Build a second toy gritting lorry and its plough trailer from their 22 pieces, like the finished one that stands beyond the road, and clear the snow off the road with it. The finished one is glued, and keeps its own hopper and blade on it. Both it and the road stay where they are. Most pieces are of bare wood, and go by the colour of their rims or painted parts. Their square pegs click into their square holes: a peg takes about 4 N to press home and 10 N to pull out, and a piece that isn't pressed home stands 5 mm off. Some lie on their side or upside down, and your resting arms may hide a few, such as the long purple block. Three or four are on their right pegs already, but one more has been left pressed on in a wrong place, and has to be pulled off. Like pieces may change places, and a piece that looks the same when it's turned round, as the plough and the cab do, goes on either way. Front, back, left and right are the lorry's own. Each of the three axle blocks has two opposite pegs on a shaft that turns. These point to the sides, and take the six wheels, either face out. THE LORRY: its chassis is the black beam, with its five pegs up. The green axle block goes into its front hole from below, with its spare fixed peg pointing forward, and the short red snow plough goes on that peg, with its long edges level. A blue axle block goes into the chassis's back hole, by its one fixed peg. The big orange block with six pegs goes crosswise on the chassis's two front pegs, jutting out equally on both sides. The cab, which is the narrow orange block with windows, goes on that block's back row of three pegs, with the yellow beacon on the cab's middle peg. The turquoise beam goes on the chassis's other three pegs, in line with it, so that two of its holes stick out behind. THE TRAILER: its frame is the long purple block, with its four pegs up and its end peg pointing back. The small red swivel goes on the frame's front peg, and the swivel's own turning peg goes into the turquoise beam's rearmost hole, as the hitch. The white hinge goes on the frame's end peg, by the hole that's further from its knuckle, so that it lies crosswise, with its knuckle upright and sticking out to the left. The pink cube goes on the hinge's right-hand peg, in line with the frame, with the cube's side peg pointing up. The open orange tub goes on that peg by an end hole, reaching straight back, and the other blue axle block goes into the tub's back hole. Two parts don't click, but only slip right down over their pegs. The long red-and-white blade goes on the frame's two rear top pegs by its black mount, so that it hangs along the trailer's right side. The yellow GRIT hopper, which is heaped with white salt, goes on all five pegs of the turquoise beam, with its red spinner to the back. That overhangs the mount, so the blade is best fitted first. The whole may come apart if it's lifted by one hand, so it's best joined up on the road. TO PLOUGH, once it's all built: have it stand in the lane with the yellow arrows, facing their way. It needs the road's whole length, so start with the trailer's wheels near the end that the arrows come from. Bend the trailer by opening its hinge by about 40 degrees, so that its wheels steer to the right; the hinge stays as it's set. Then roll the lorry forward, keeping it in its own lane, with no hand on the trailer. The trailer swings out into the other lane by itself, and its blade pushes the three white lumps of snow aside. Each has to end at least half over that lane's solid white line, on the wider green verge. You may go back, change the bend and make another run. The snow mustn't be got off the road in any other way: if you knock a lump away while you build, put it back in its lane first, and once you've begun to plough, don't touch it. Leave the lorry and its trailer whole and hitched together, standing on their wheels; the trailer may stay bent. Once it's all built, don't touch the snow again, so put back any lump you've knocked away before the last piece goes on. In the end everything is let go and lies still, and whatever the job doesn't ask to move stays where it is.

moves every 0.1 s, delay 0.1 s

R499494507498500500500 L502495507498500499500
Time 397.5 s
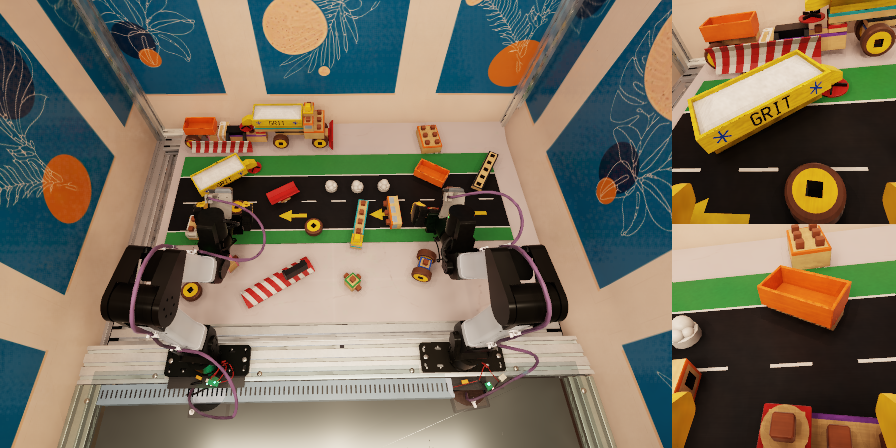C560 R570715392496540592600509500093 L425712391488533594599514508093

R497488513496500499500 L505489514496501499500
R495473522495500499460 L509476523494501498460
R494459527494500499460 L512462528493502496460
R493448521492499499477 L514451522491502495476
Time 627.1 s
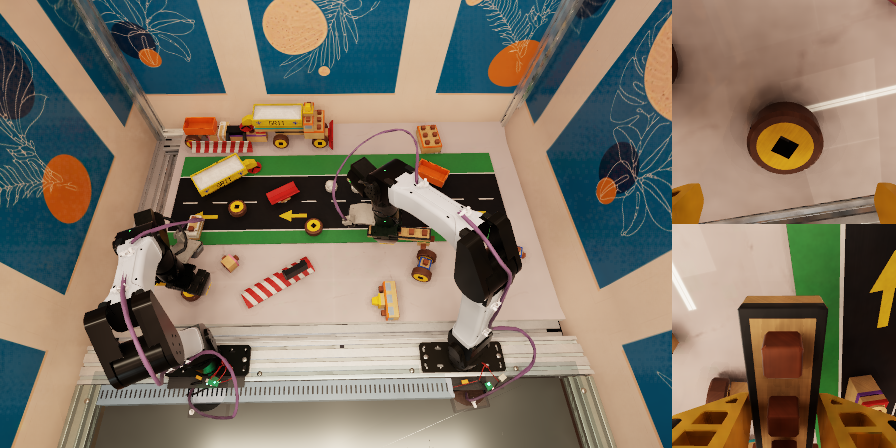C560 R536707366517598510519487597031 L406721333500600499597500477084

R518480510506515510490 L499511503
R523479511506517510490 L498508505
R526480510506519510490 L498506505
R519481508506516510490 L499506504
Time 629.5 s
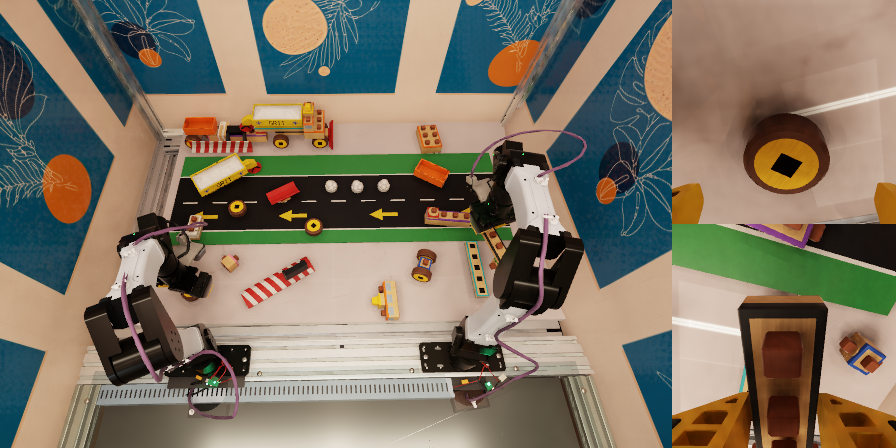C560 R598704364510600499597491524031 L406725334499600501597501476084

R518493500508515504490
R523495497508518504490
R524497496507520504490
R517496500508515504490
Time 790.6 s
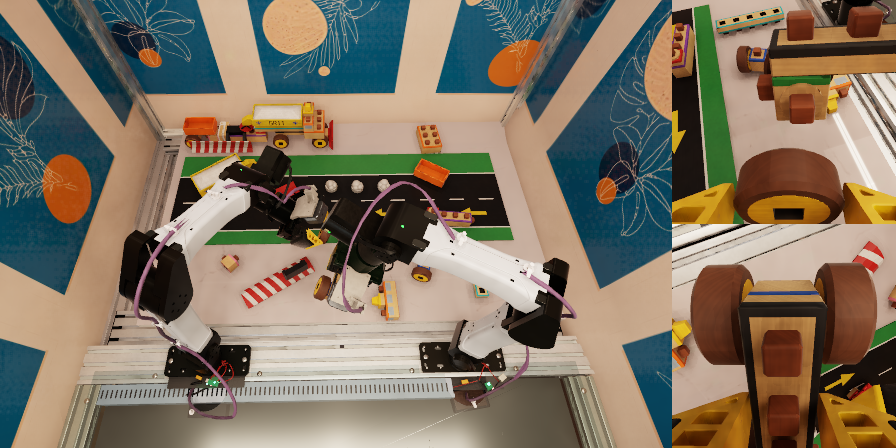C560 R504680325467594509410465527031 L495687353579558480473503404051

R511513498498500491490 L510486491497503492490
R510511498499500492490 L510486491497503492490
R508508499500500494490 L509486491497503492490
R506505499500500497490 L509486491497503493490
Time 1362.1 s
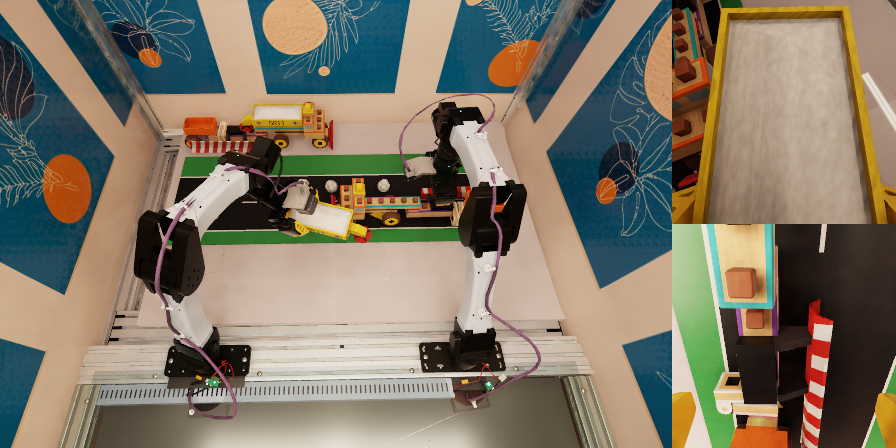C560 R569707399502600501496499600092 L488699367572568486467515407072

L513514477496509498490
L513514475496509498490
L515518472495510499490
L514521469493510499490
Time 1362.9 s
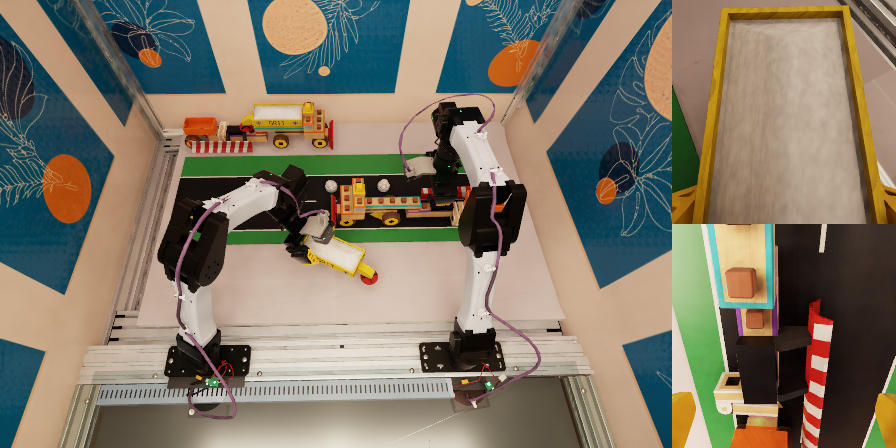C560 R569707399502600501496499600092 L494716354563569464453497412072

L505506492501503495490
L505504493501503495490
L505499494502502495490
L505498494502502495490
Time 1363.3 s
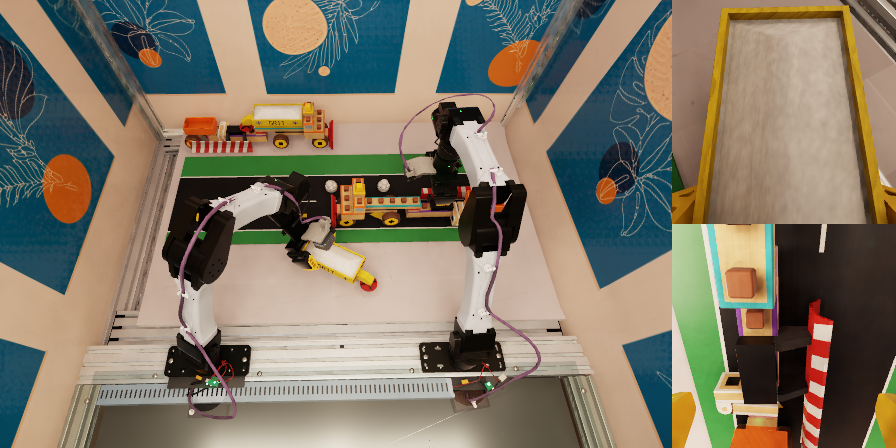C560 R569707399502600501496499600092 L494720353562569463452496413072

L504498494502502495490
L504499495502502495490
L504499495501502495490
L504498495501502495490
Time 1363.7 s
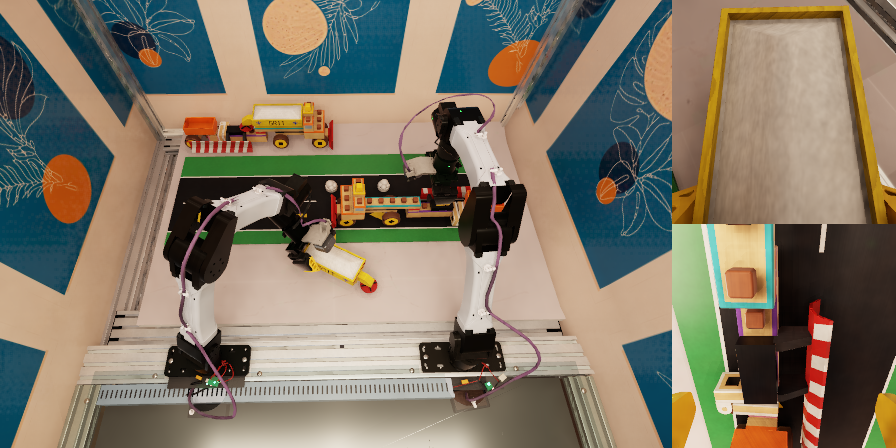C560 R569707399502600501496499600092 L494722353562569463451497413072

L504496495501502495490
L504494495501502495490
L504494495501501495490
L504494494501501495490
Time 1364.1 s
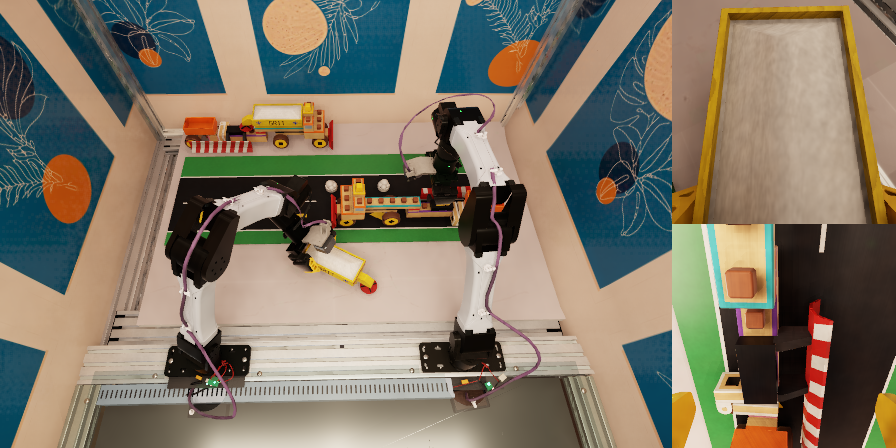C560 R569707399502600501496499600092 L495723353562569463451497413072

L504493494501501495490
L504491495501501495490
L504491495501501495490
L504491495501501495490
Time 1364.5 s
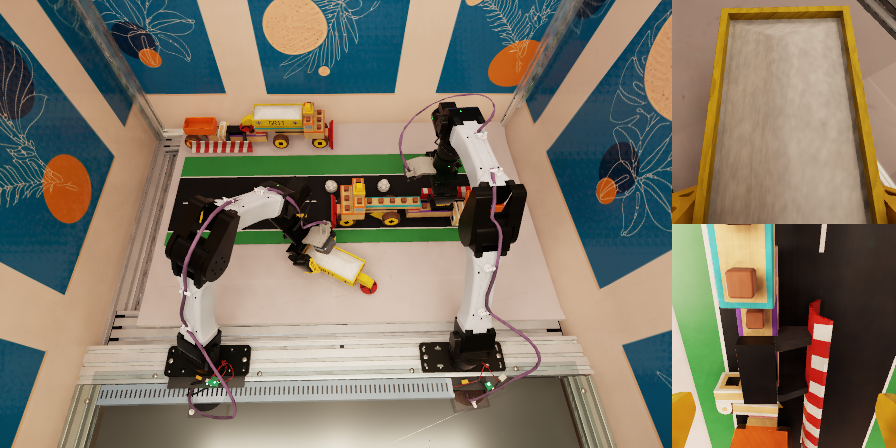C560 R569707399502600501496499600092 L495724353562569463451497413072

L504491494500501496490
L504490494500501496490
L504490494500501496490
L503490494500501496490
L503490494500501496490
L503490494500501496490
L503490494500501496490
L503490494500501496490
L503490494500501496490
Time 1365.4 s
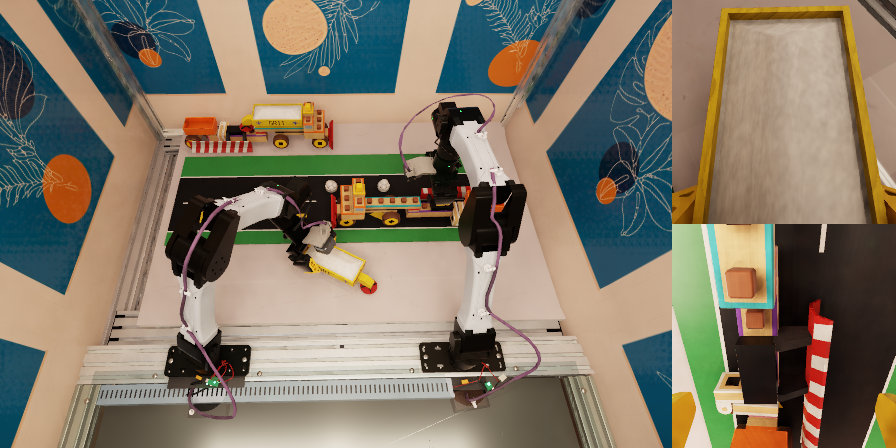C560 R569707399502600501496499600092 L495724352562569463451497413072

L504490496501501496490
L504489498501501496490
L503489500502501496490
L502490501502500497490
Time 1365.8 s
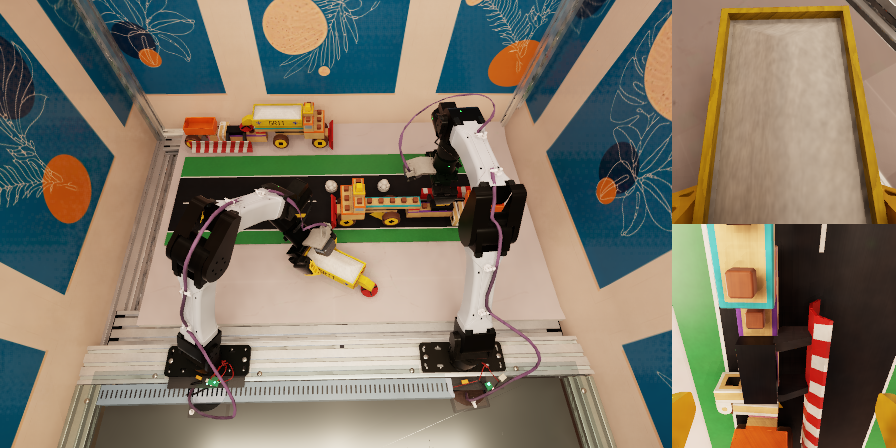C560 R569707399502600501496499600092 L495724351562568461450496413072

L502490501502500497490
L501491501502500497490
L501491502503500497490
L501491502503500497490
L502490502503500497490
L502490503503500497490
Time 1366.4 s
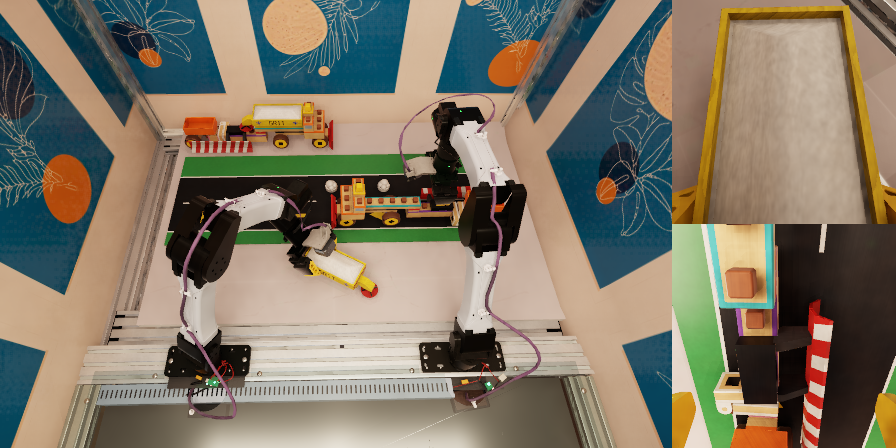C560 R569707399502600501496499600092 L495724351563567461450496413072

L502490503503500497490
L502490503503500497490
L502490503503500497490
L501493503503500497490
L501497503503500497490
L501500503502500498490
L500504502
L500505503
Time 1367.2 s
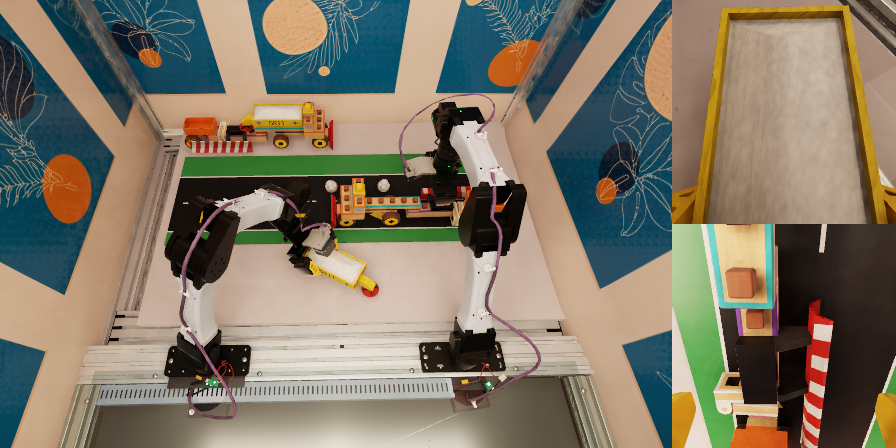C560 R569707399502600501496499600092 L495724351564567462450498413072

L500507502
L500507502
L499507502
L499506501
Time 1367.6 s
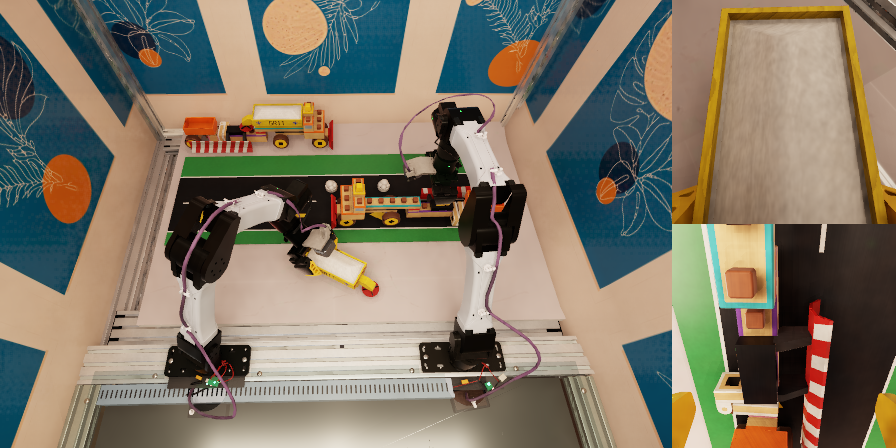C560 R569707399502600501496499600092 L496724351564567463450500413072

L499506501
L499505501
L499505501
L499505501
L499505501
L499505501
L499505501
L499505501
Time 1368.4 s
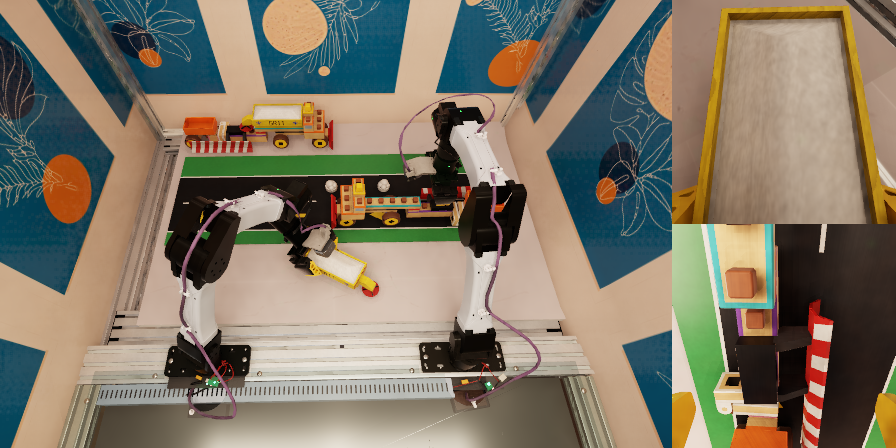C560 R569707399502600501496499600092 L496725351564567463450500413072

L499505500
L499504500
L500504499
L500504499
L500504500
L499504500
L499504500
L499504500
L499504500
L499504500
L500504499
L500504499
L500504499
L499504500
L499504500
R492495499502501501500 L499504500499500501522
R484491497504503502500 L500504499499500501522
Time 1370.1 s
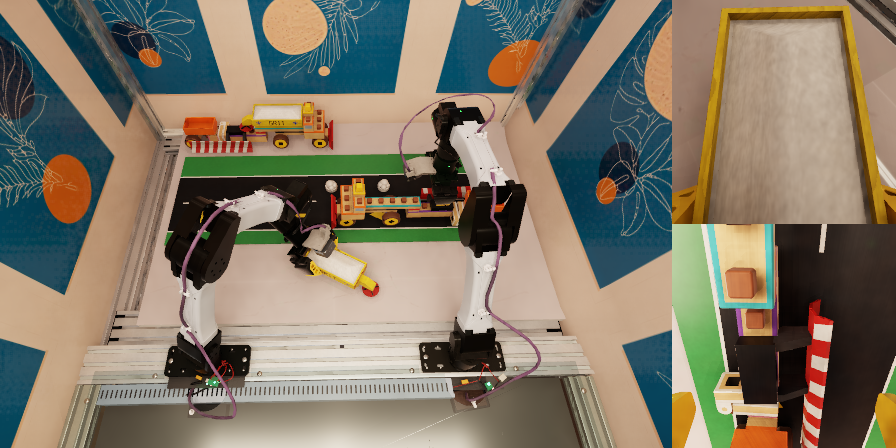C560 R569707399502600501496499600092 L496725351565567463450501414073

R473484493507505503490 L495499502499500501519
R462475491511507504490 L488496506
R465467494514506504495 L486495507
R466461495516508506500 L481490510500499504500
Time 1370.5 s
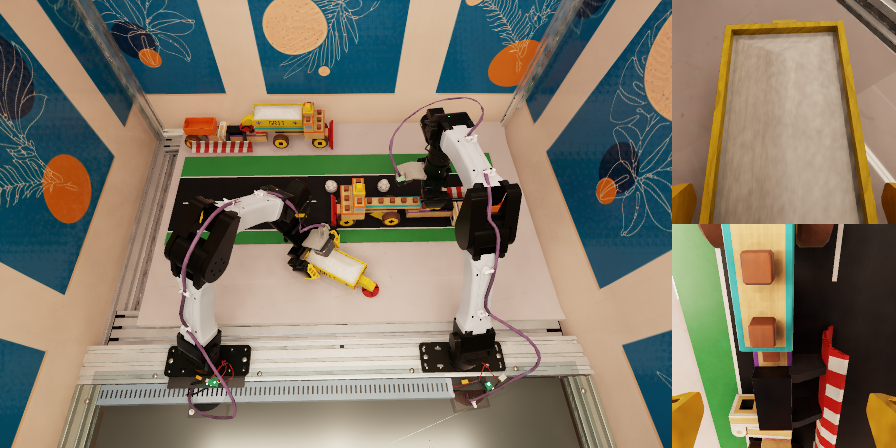C560 R560707395501600502499498600083 L495724352566565462450501414092

R467463493516510507500 L478484512500500504500
R464466489515511508500 L475480513499500504500
R471472493512508507500 L479484508499500504500
R470472493512509509500 L473488505498498505500
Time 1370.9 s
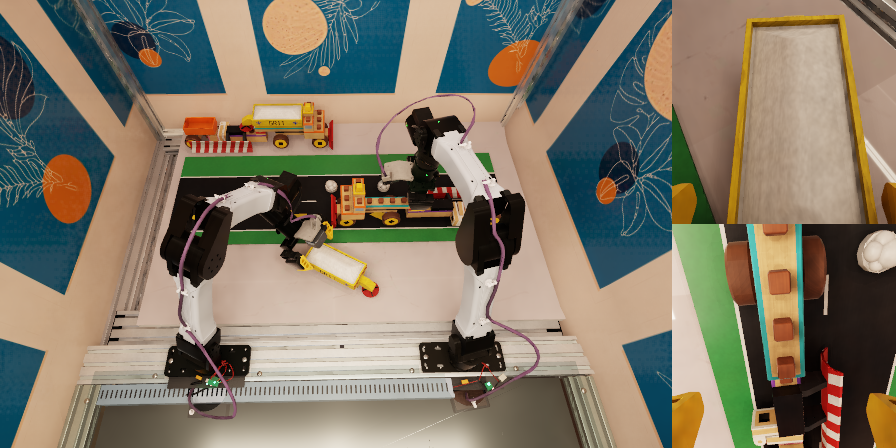C560 R550701391497599511505489599083 L490719357568565465451504413092

R469474490512510510500 L468490504497496505500
R464473484513511511500 L461487508498493505500
R469473488512508510500 L468487506499494504500
R468473488512509511500 L468488503500493504500
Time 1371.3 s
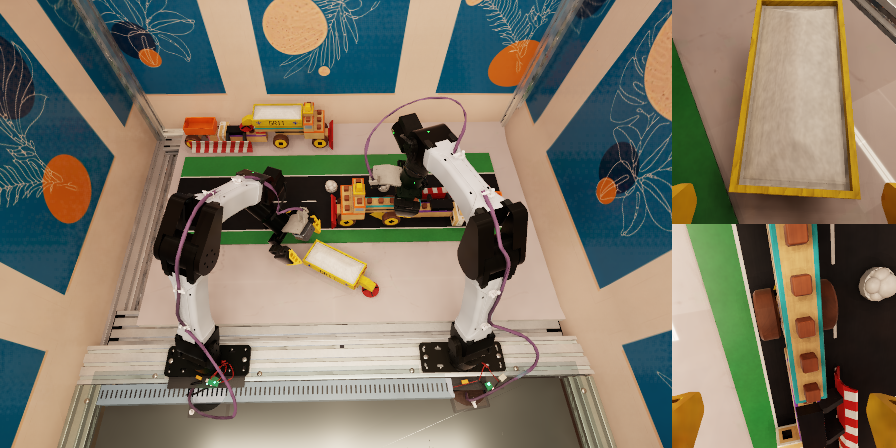C560 R541698385492598516512485598083 L481718360570564468457501410092

R469476487511510512500 L465491500500492504500
R466479481510511513500 L458494499499489504500
R470478487510508512500 L466496498499491505500
R471480486509509513500 L471497496499492504500
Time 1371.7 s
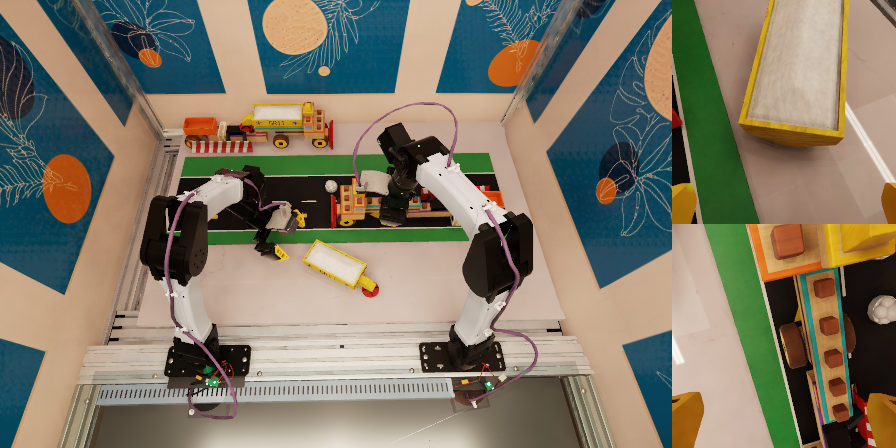C560 R532697378487597520520483596083 L471716363573564476468501405092

R470483485508510514500 L473497495499493504500
R467486478507511515500 L469498495499491504500
R471484484507508514500 L474497498500493504500
R472485485506509514500 L478497497501494504500
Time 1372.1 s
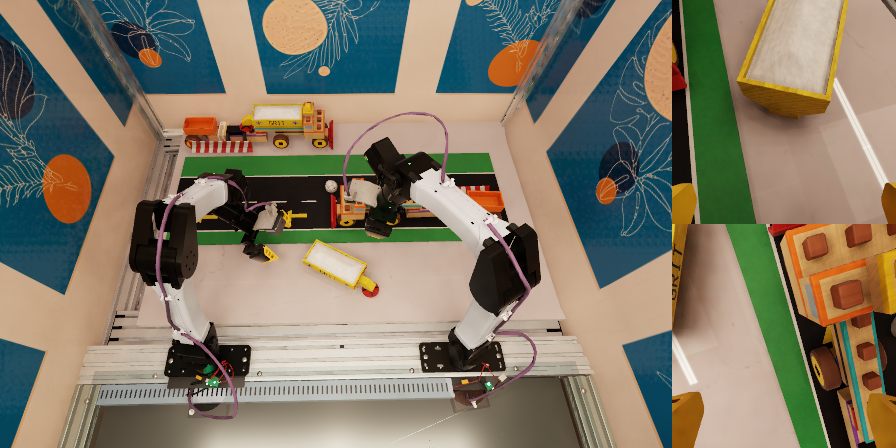C560 R524698370481596522527484595083 L464717362575564482476499403092

R472488483505510515500 L481498496501495504500
R469492476504511516500 L477499496501493504500
R473489482504508514500 L480499499502495504500
R474489484504509514500 L484499499502496504500
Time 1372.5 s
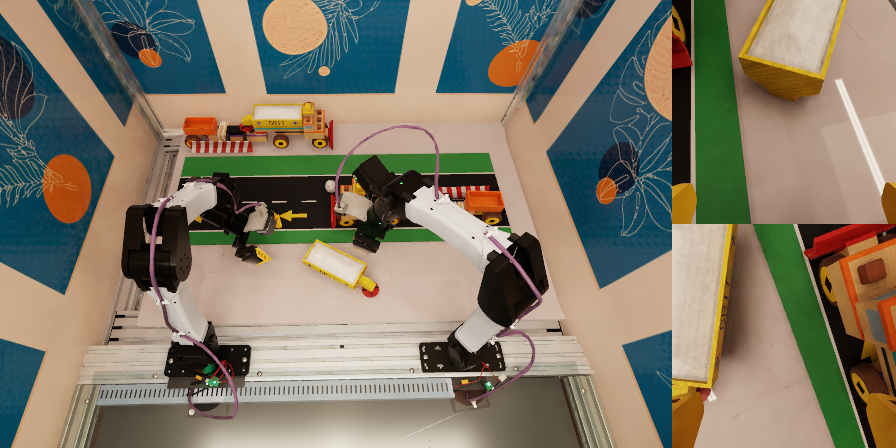C560 R517701361476595521535488593083 L459716362576564486483499402092

R474491483503510515500 L487499498502497504500
R473496475501510515500 L486499497501496504500
R473497474500509515500 L487498498501497504500
R475495480501509515500 L489498499501498504500
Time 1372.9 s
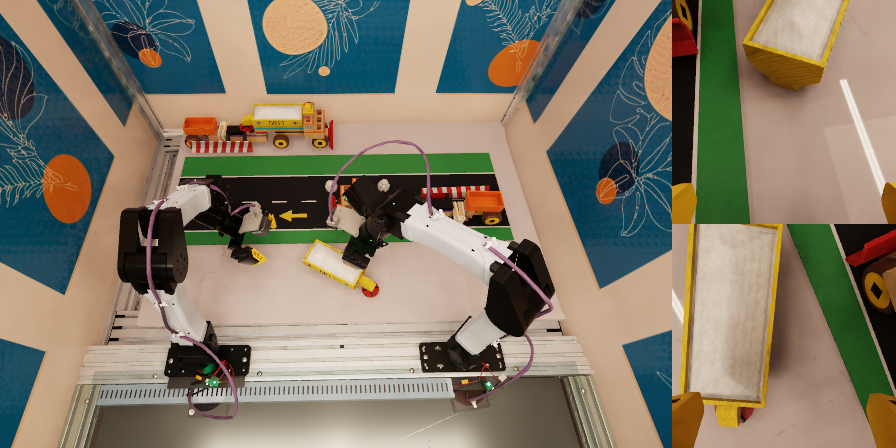C560 R512705352472594518541494591083 L457717362576564488486499401092

R478494485501509514500 L491499498501498504500
R482489494503507512500 L492499498501499504500
R483490500504505511500 L492499498501499504500
R483491504505504511500 L493498498501499504500
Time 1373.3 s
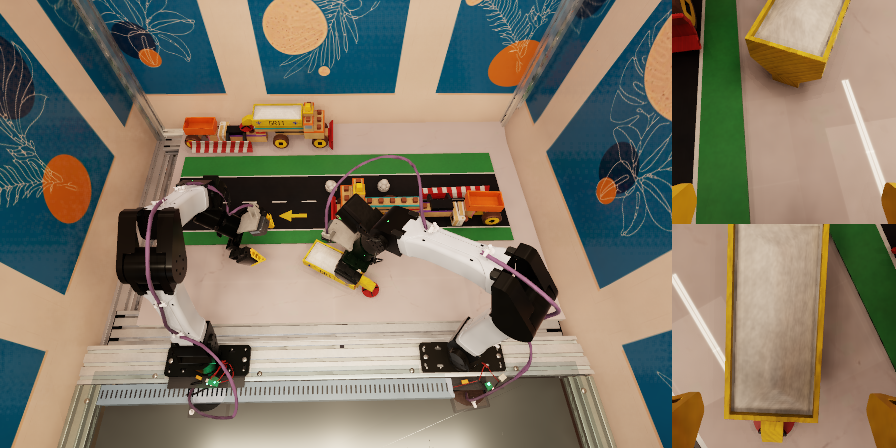C560 R508709346469594517547499588083 L457717362576564489486499401092

R484494503505503510500 L493498498501499504500
R484494503505502509500 L493498498501499504500
R484493505505502508500 L493498498501499504500
R485493507505501508500 L493498498501499504500
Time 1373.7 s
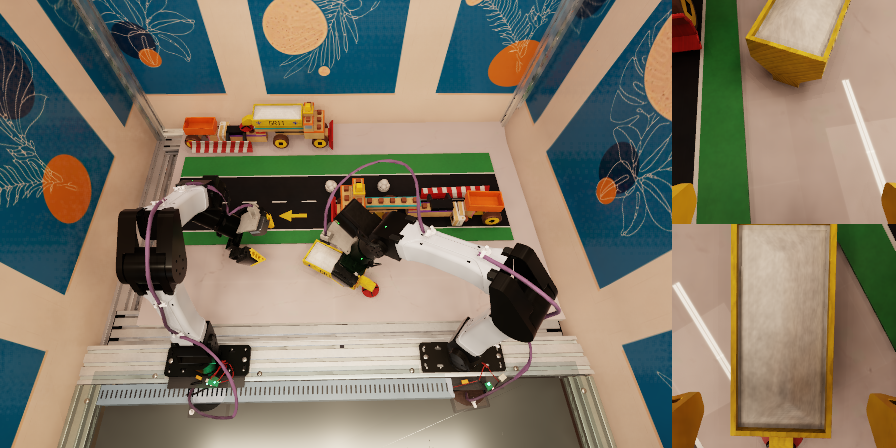C560 R506711346467593518549500587083 L456717362576564489487499401092

R486496508504501507500 L493499498501499504500
R488497507504501506500 L495502498500500504500
R489498506503501505500 L496504498499500504500
R489499506503501505500 L496505498498500504500
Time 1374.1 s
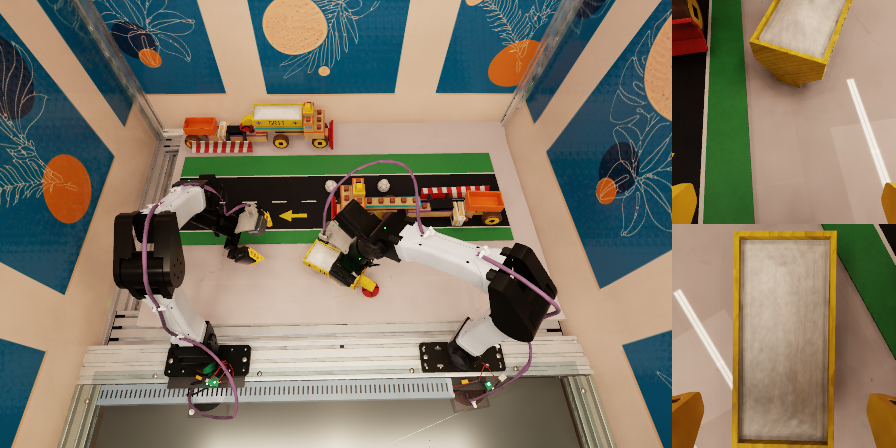C560 R505711346465592519549500587083 L456715362576564491488501401092

R490499505503501504500 L496505498499500504500
R490498505503501504500 L496505498499500504500
R491496505503500504500 L496505498499500504500
R491496505503500504500 L496504499499501504500
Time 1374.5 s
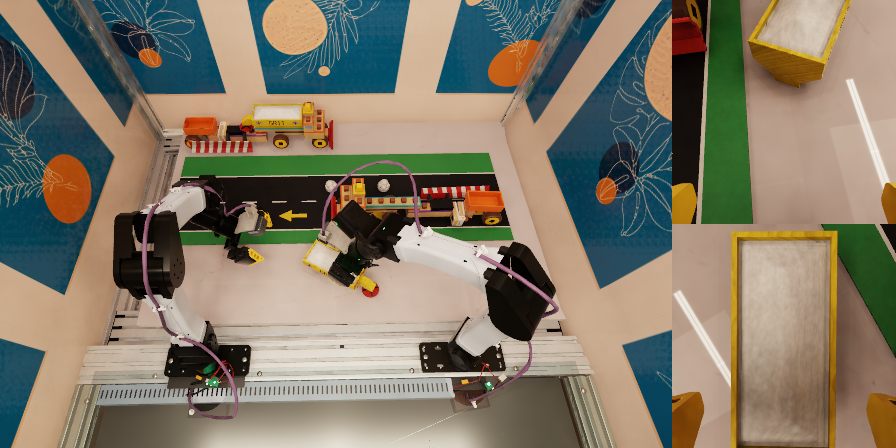C560 R505712347465592519549501587083 L456715362576564491488501401092

R491495505503500504500 L496504499499501504500
R491495505503500504500 L497504499499500503500
R491495505504500504500 L497503499
R491495505504500505500 L498503500
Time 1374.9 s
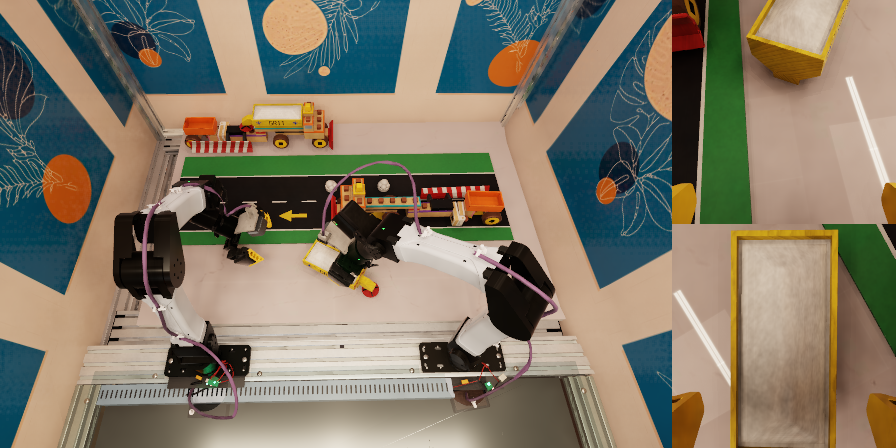C560 R505712347465592519549501587083 L455716361575565491487501401092

R491495505504500505500 L498503500
R492495505503500504500 L497503499
R491494505503500504500 L497503500
R491493505503500504500 L497503499
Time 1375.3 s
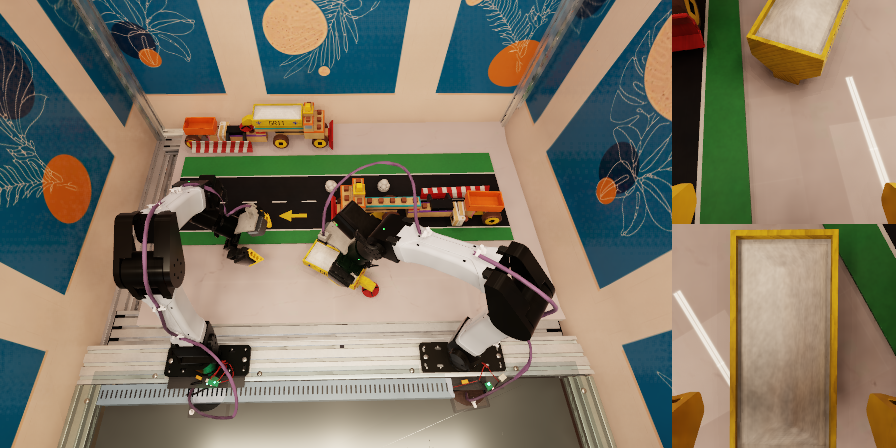C560 R505712347465592519549501587083 L455716361575565491488501401092

R491493505503500504500 L498503499
R491493505503500504500 L498503499
R491493505503500504500 L498503499
R491493505503500504500 L498503499
R491493505503500504500 L498503499
R492494504503500504500 L498502499
R494495503502501503500 L499502500
R497496502
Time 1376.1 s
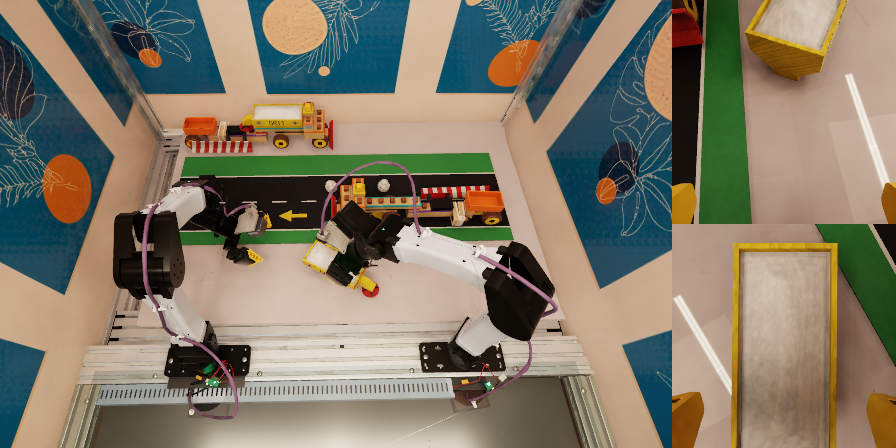C560 R503712347463591521549500587083 L455716361574566491487501401092

R499497502
R499497501
R499497501
R499497501
R499497502
R499497502
R499497502
R499497502
R499497502
R496502503
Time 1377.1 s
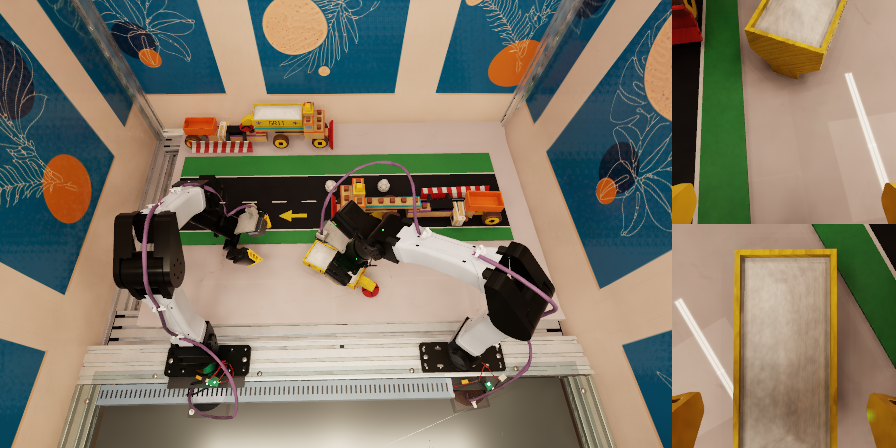C560 R503711347463590521550501587083 L455716361574567491488500401092

R492506504502501501500
R492509504
R493511503
R496513505
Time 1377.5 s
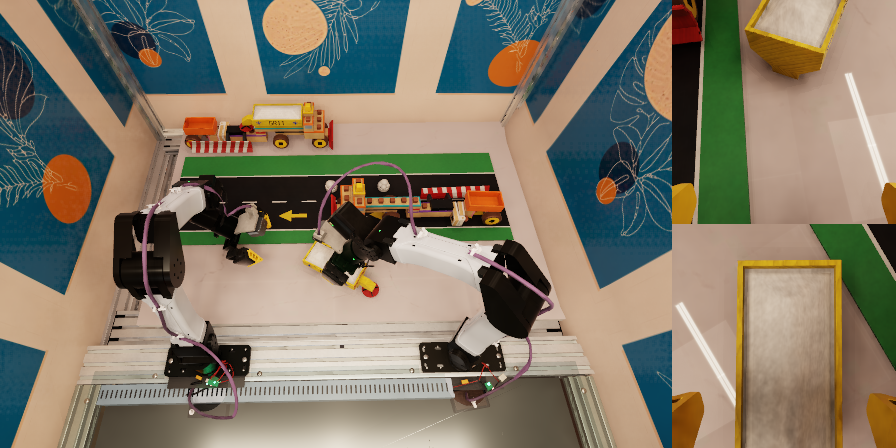C560 R500713348461589521549501587083 L455716361574567491488500401092

R497517505
R497521505
R498522504
R500519502
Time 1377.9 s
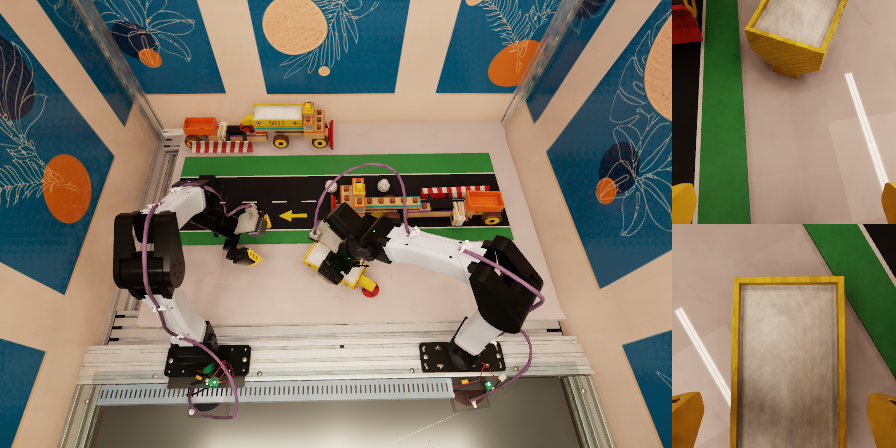C560 R497716350460589522550501587083 L455716361574567491488500401092

R502517501
R502516500
R503517500
R504517500500501497500
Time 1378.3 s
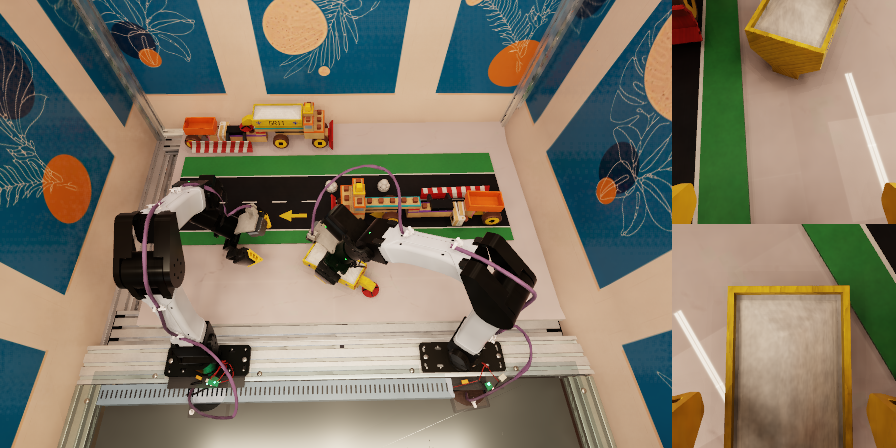C560 R496718351459588522550501587083 L455716361574567491488500401092

R504517500500501497500
R504517500500501497500
R505516500500501497500
R506515499500501496500
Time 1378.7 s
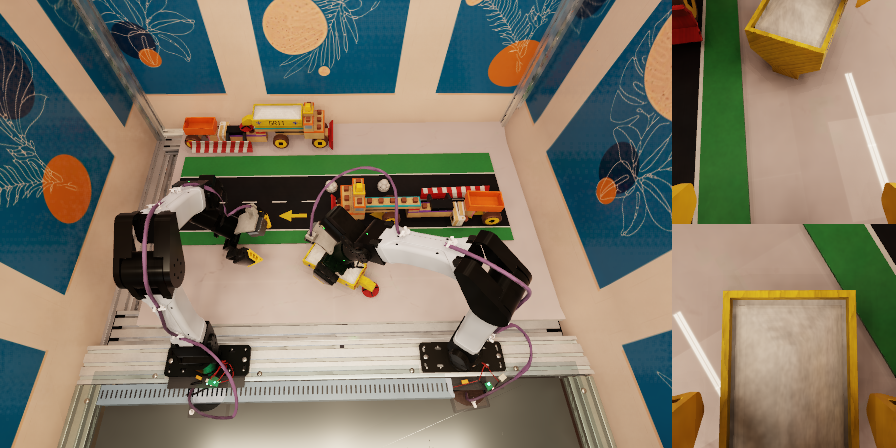C560 R495720351459588523550501587083 L455716361574567491488500401092

R507512498500501496500
R507511498500501496500
R507510499500501496500
R508510499500501496500
R508510499500501496500
R508510499500501496500
R508510499500501497500
R508510499500501497500
R507509499500501497500
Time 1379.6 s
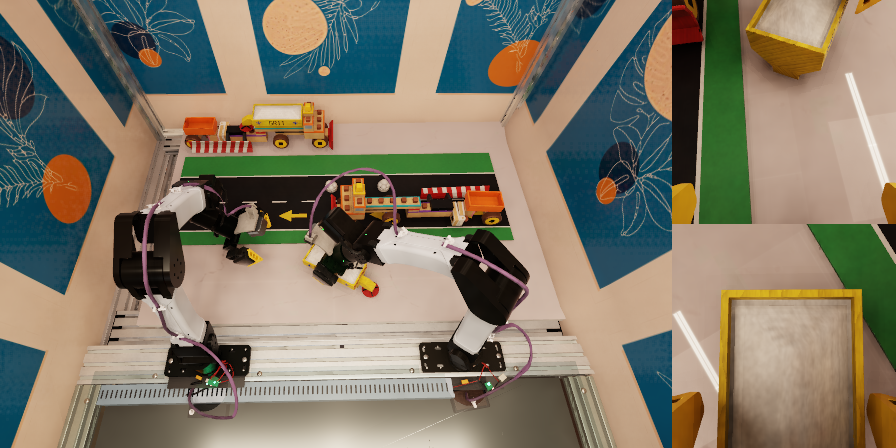C560 R495721351459589522550501587083 L455716362574567491488500401092

R506508500500501497500
R506507500
R506507500
R506506500
R506506500
R506506500
R506506500
R506506500
R505506500
R505506500
R503504500
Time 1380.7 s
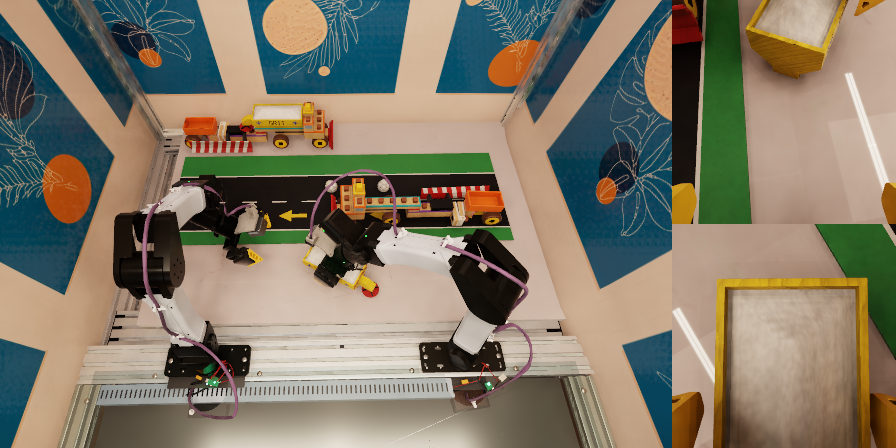C560 R495723351461589522550501587083 L455716362574567491488500401092

R503502500
R502502501
R502502501
R502502501
R502502501501500499460
R502501501501500499460
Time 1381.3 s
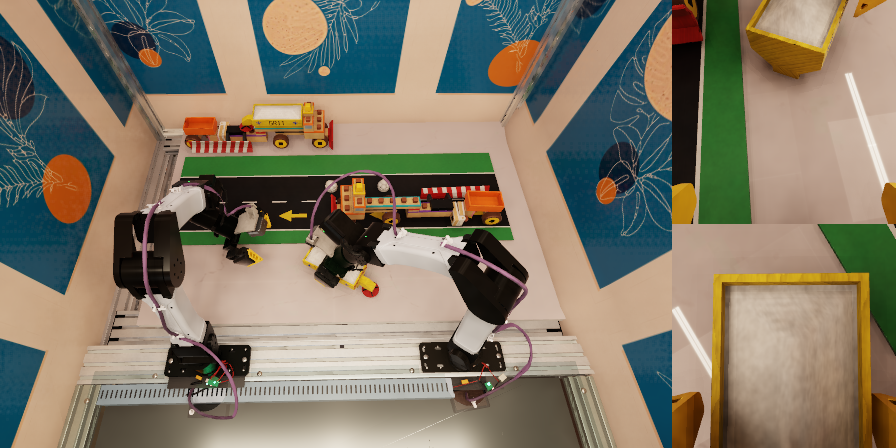C560 R496723351461589522550500587071 L455716362574567491488500401092

R502502500500500499460
R502501500500500499460
R501501499500500499460
R501502500
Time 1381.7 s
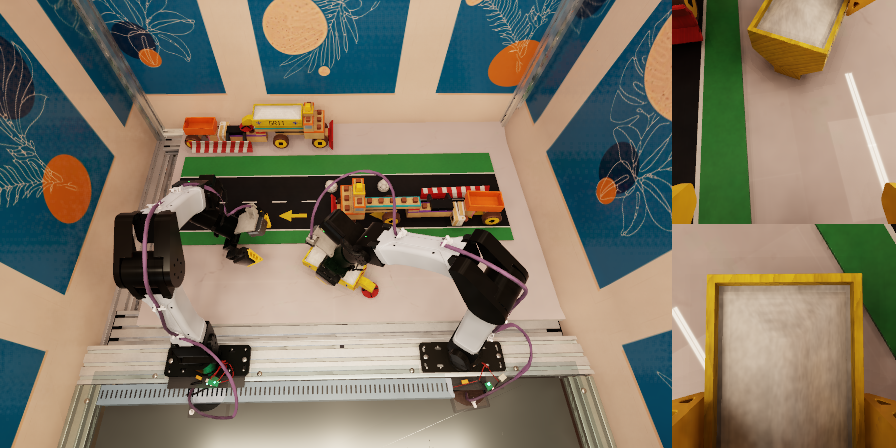C560 R496723351461589522550500587072 L455716362574567491488500401092

R502501500
R502501500
R502501499
R502501500
R501501500
R501501499
R502501499
R502492500
R502484500
R505471505499498498490
R509459509499496497490
R517445516498491498490
R527438520498487498490
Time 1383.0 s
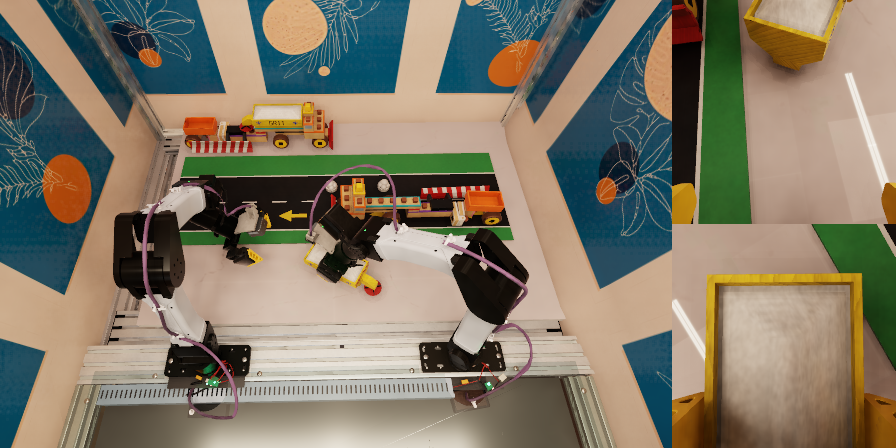C560 R498717354465591520549500587072 L455716362574567491488500401092

R536434510495483499490
R540431496493481500490
R541429480492480503490
R542425471492480505490
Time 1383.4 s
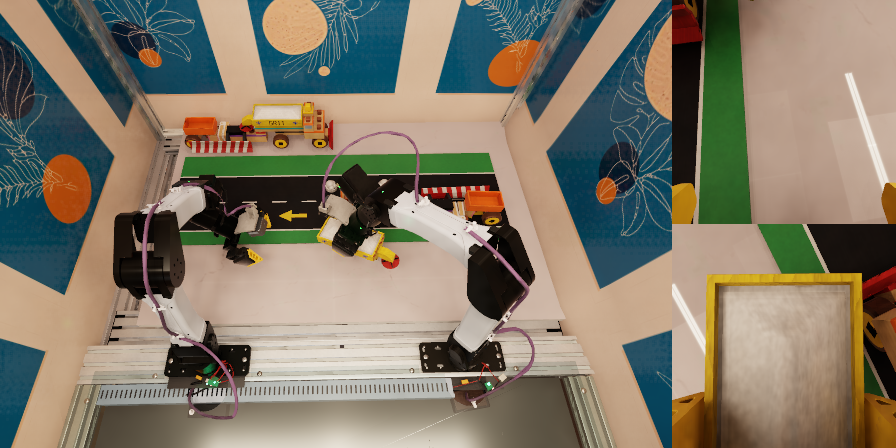C560 R509702362466593513541502591072 L455716362574567491488500401092

R529441471494484506490
R528442466494484507490
R531442462493485507490
R531434462496485510490
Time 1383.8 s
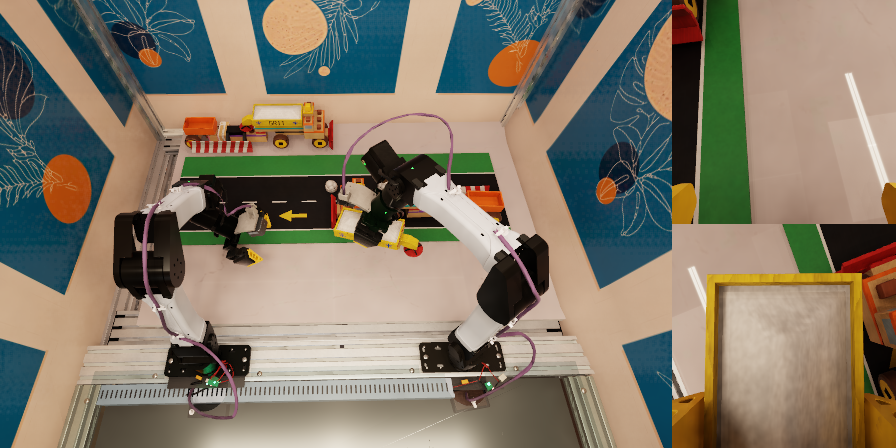C560 R519689358464593503531508595072 L455716362574567491488500401092

R531427465500486513490
R523429471507485516490
R515433479511485518490
R510438488515485517490
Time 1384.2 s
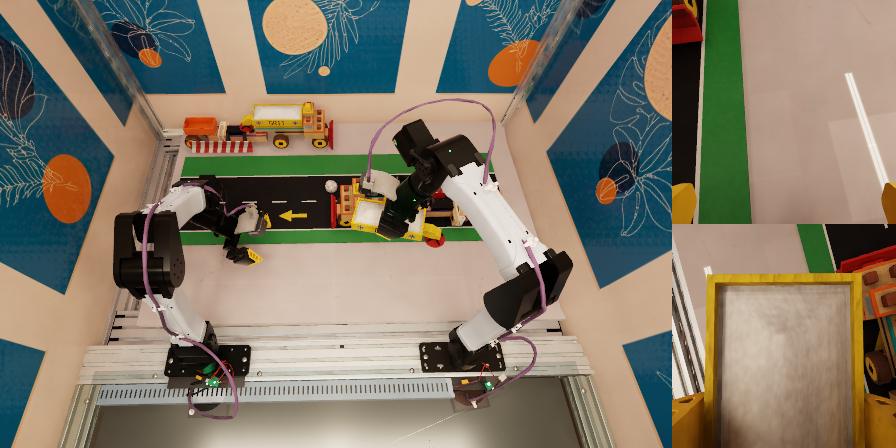C560 R527671356455589506523505597072 L455716362574567491488500401092

R507439495518486517490
R507443504520485516490
R508448511521485514490
R508465519517486510490
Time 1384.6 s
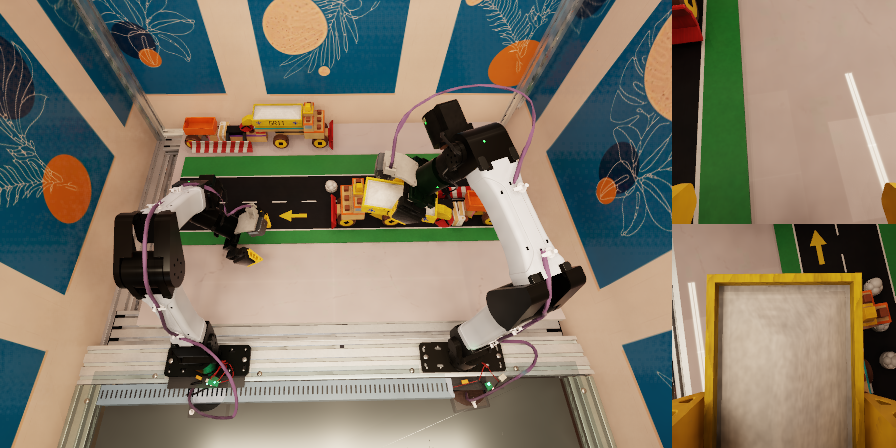C560 R532658362445582519515488598072 L455716362574567491488500401092

R505484525511486507490
R502497524506488505490
R501507523502489503490
R500508520501491503490
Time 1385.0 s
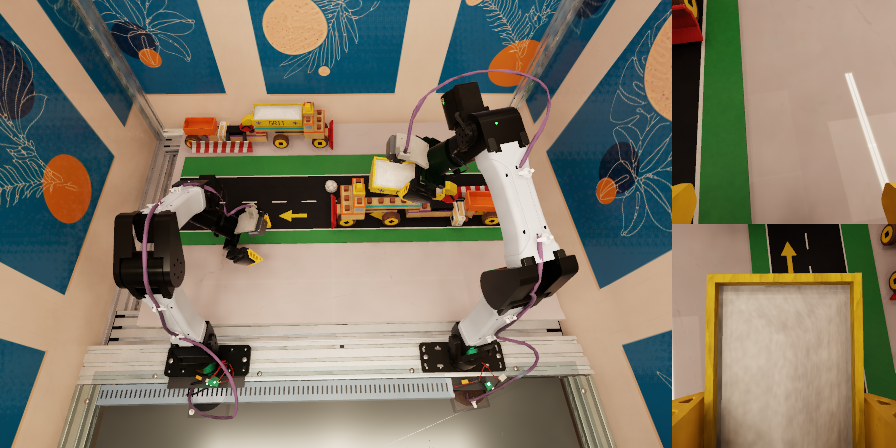C560 R536660373444581519508482598072 L455716362574567491488500401092

R500509520500492503490
R501514519498493503490
R501517518497494502490
R501519517496494502490
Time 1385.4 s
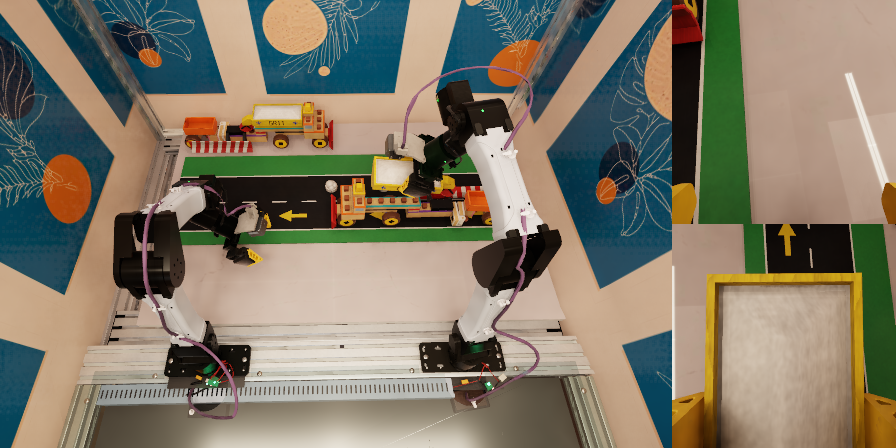C560 R538670381447584513504488599072 L455716362574567491488500401092

R501520516496495502490
R502522516495495501490
R503521514495496501490
R504521513495496500490
